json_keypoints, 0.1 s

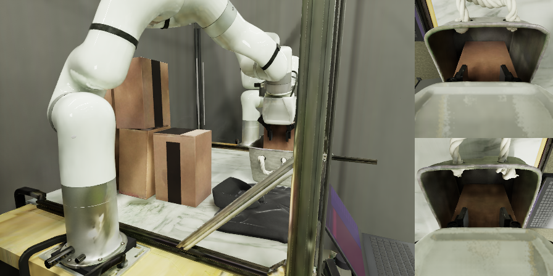R -239 -222 168, -1 24 -97, -100 -4 0, 50. L -249 -52 165, 1 -30 -95, 100 3 0, 51. Camera -413 853 330, 44 -88 -19, -90 -44 0
{"right": {"points": [-238.1, -250.2, 284.8, -204.5, -220.2, 168.2, -274.4, -222.9, 168.4]}, "left": {"points": [-249.4, -16.3, 279.1, -213.2, -51.4, 164.6, -284.0, -53.5, 164.8]}}

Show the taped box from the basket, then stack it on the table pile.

{"right": {"points": [-238.4, -249.8, 287.6, -205.0, -218.9, 171.1, -275.0, -221.6, 171.4]}, "left": {"points": [-248.5, -17.0, 282.3, -213.0, -52.1, 167.8, -282.6, -54.2, 168.0]}}
